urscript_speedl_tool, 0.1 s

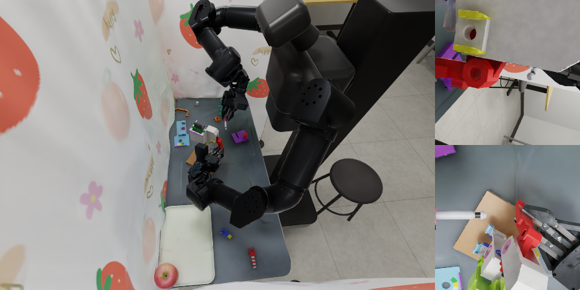R 39 722 650, -28 94 -22, -95 -30 -5, 15. L 15 818 525, 51 26 82, 86 -18 -48, 10. Camera 956, 0 83 56, 100 0 0

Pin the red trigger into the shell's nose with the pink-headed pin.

speedl(in_tool([0.000, 0.000, 0.000, 0.00, 0.00, 0.00]), a=5) # right
rq_move(255) # right
speedl(in_tool([0.004, -0.010, -0.007, 0.00, 0.00, 0.00]), a=5) # left
rq_move(255) # left
